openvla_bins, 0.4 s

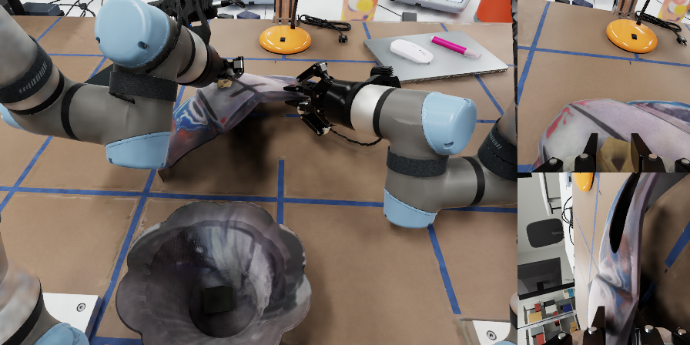R 63 -152 678, -61 -28 74, 14 88 45, 22. L -69 -191 690, 25 -11 96, 97 -3 -25, 30. Camera 481, -1 -68 -73

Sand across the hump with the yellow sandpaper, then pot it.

128 128 128 128 128 128 1 135 124 131 119 117 135 2
